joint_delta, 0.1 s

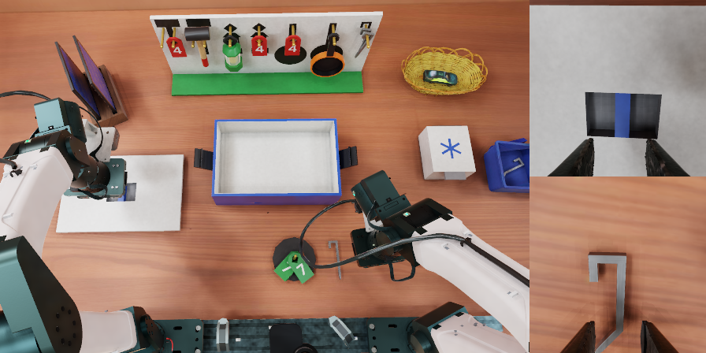R joints 26 77 31 -43 0 16, 158 -172 21, 1 1 -100, 16 -99 -1, 30. L joints 15 92 55 -45 0 15, 286 332 69, 14 4 -99, 2 -100 -4, 33. Camera 56 26 795, 32 1 -95, -1 -100 -1

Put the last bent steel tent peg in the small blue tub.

R496530514513504500499 L500500500500500500499
